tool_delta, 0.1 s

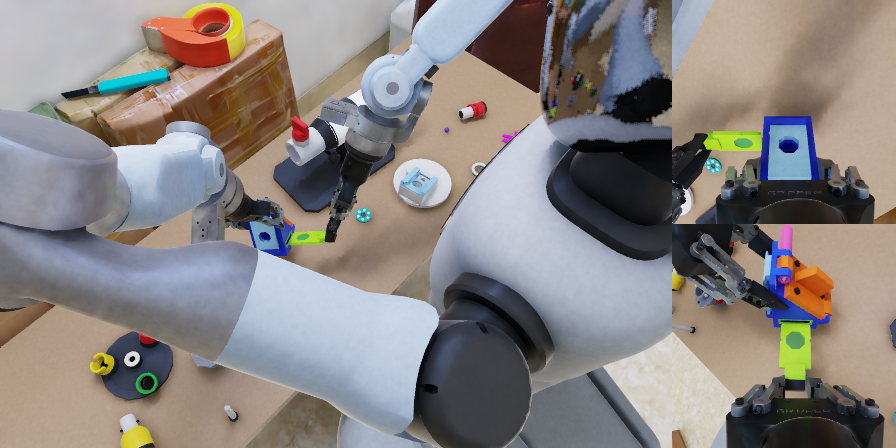R -13 853 489, -33 86 -40, 15 47 87, 24. L -126 844 498, 24 94 26, -97 23 8, 60. Camera 1415, 0 86 51, 100 0 0

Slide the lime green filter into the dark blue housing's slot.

R503500501500500500476 L500500500500500500459
